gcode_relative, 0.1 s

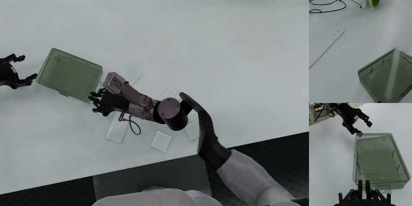R 376 98 64, 45 80 -41, 82 -55 -18, 6. L 497 272 71, 32 -72 -62, -92 -39 -1, 59. Camera 144 -29 1109, 17 -4 -99, -21 -98 0

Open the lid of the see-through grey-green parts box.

T1 G91 G1 X-0.1 Y-0.6 Z-1.3 A0.0 B0.0 C0.0 S7.2
T2 G91 G1 X1.5 Y0.9 Z0.4 A0.2 B-0.2 C0.5 S60.3
